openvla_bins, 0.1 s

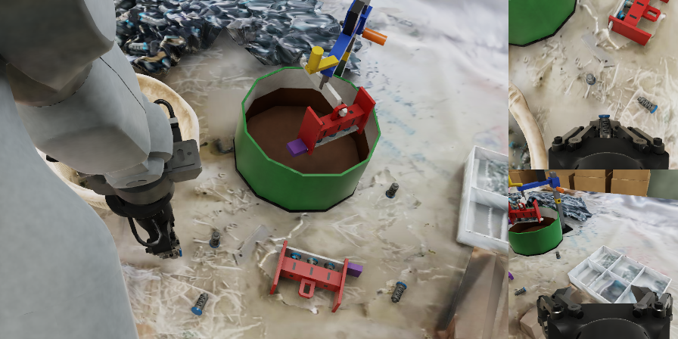R 534 119 787, -44 -30 85, 89 -28 36, 89. L -118 119 885, 9 51 85, 25 82 -52, 14. Camera 851, 14 -56 -82

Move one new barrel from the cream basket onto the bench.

128 128 128 128 128 128 255 128 127 128 128 128 128 0
